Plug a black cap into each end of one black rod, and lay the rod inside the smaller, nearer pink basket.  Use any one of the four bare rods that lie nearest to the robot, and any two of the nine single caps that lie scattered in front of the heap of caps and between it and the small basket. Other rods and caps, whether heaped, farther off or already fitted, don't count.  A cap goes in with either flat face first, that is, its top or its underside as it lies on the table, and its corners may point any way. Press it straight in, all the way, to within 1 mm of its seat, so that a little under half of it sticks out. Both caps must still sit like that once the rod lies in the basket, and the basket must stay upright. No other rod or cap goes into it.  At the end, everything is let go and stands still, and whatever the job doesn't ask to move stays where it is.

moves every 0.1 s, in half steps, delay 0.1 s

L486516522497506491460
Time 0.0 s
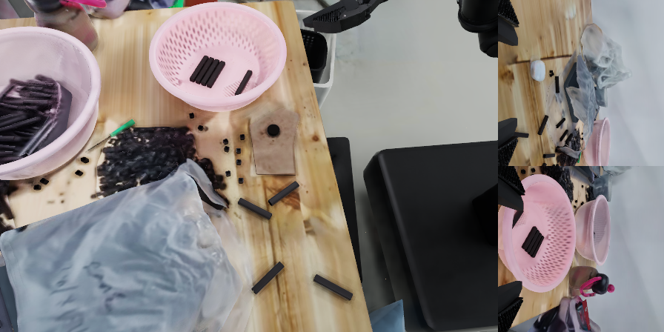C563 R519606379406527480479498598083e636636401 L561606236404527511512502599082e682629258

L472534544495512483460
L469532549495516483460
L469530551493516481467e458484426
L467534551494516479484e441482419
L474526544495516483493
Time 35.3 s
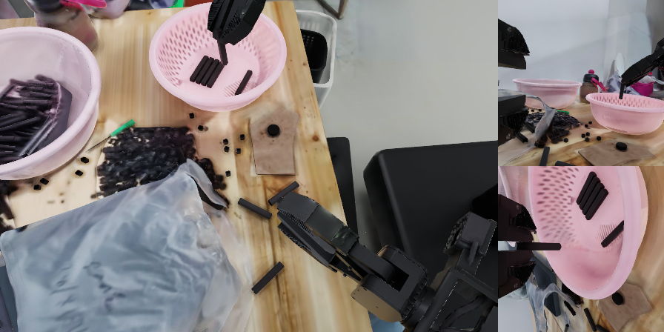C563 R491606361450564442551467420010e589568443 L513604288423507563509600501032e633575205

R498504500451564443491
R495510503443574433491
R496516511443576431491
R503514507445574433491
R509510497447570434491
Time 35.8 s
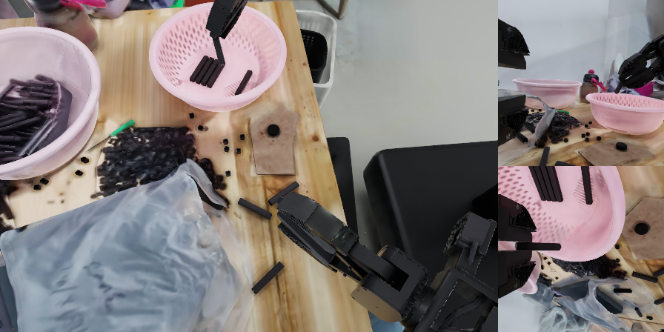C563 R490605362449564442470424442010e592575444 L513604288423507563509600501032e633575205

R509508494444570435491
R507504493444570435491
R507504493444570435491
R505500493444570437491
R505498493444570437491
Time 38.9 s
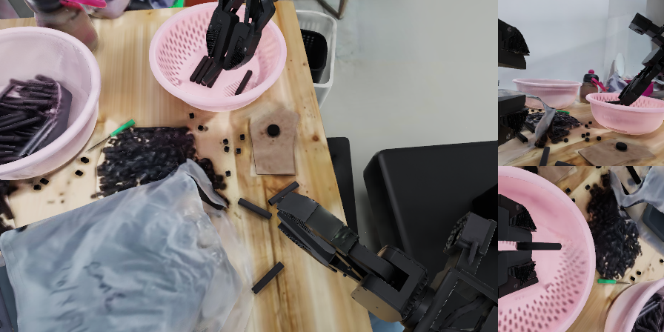C563 R493622359465583457424501565010e577583422 L513604288423507563509600501032e633575205

R495530505509502495491
R495528503
R498526500
R500524502502500498491
R500520502e497488504
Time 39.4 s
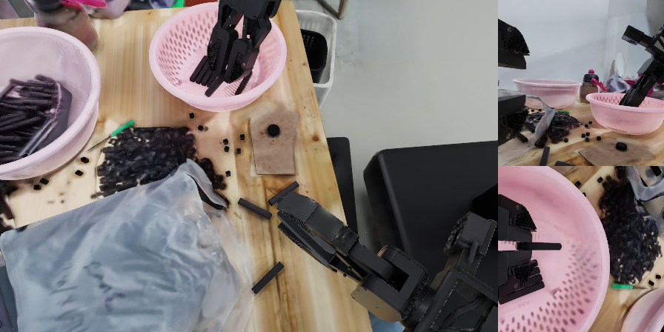C563 R492629360466586461424500565010e576581421 L513604288423507563509600501032e633575205

R500518500502500498491e497486506
R494514509
R495514503
R497512504502500498491
R499508504
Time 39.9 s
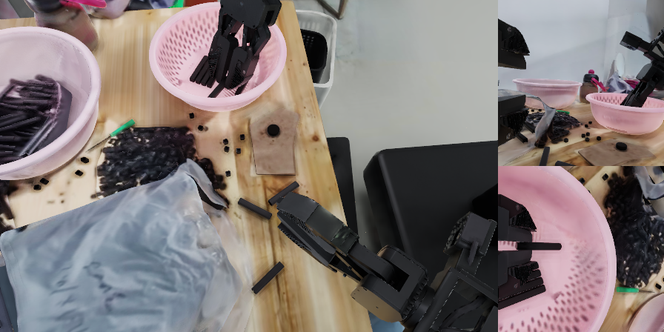C563 R493632360467586462424500565010e576581421 L513604288423507563509600501032e633575205

hold
hold
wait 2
R498500500500500500514
R500500500500500500511
R500500500500500500509
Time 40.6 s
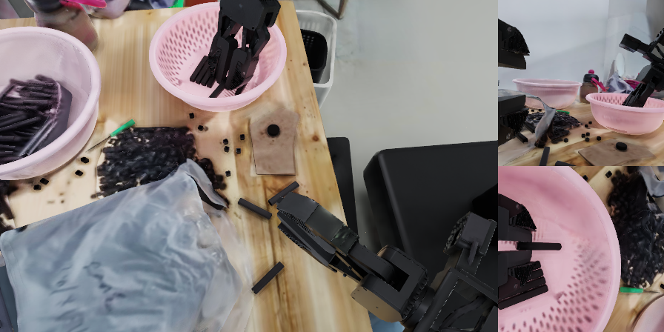C563 R492633360468587463424500565014e576580421 L513604288423507563509600501032e633575205

hold
hold
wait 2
R502472502
R505446505
R505420507
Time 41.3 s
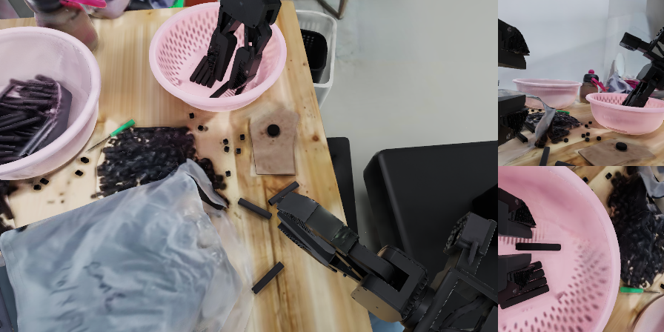C563 R493629361468587463424500565020e575577422 L513604288423507563509600501032e633575205

R506410509
R508396514
R509390516e500406520
R499430516
R491474515
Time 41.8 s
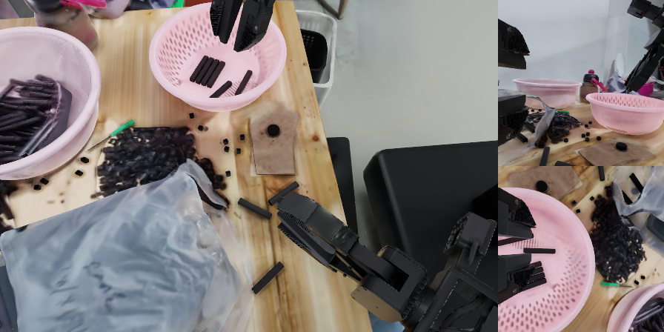C563 R495606362467586462424500565020e574564424 L513604288423507563509600501032e633575205

R499504506
R499504504
hold
hold
hold
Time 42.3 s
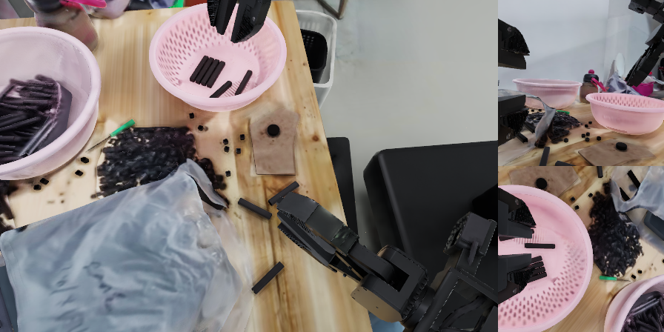C563 R495606363468587463424499565020e574562424 L513604288423507563509600501032e633575205

hold
hold
hold
hold
hold
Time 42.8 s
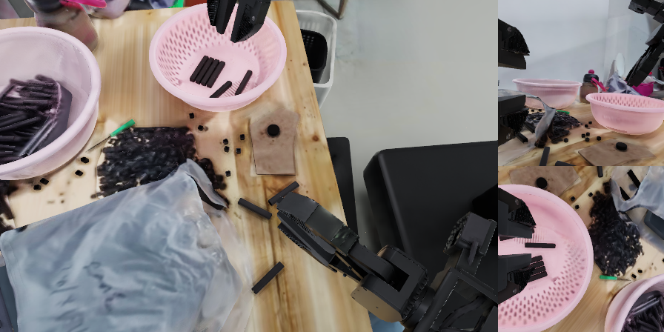C563 R495607363467587463424500565020e575562424 L513604288423507563509600501032e633575205

hold
hold
hold
hold
hold
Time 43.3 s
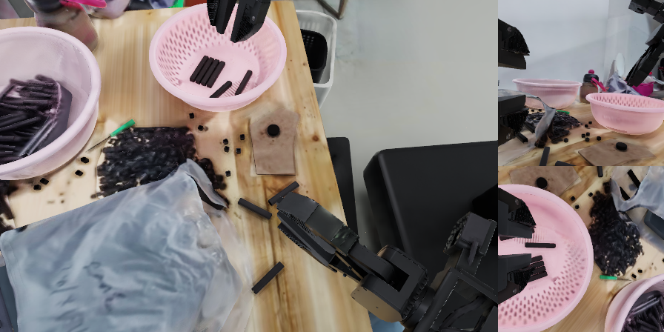C563 R495607363467587463424500565020e575562424 L513604288423507563509600501032e633575205

done
